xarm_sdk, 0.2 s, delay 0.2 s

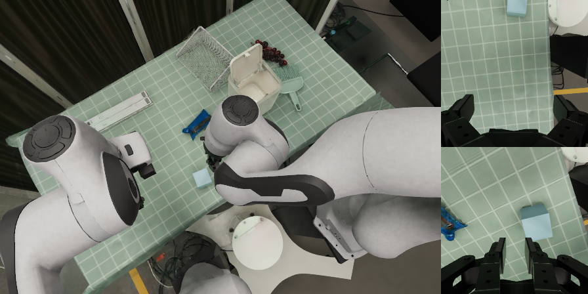R 331 53 162, 7 21 -98, -94 35 1, 22. L 322 259 304, -4 0 -100, -100 0 4, 85. Camera 141 113 964, 24 -12 -96, -47 -89 0
right.set_servo_cartesian([330.8, 52.8, 162.5, 179.6, 12.6, -110.4])
right.set_gripper_position(216)
left.set_servo_cartesian([322.3, 258.5, 304.4, 177.5, 0.2, -90.2])
left.set_gripper_position(850)

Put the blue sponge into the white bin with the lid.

right.set_servo_cartesian([309.7, 93.9, 107.4, 179.9, 4.3, -99.9])
right.set_gripper_position(799)
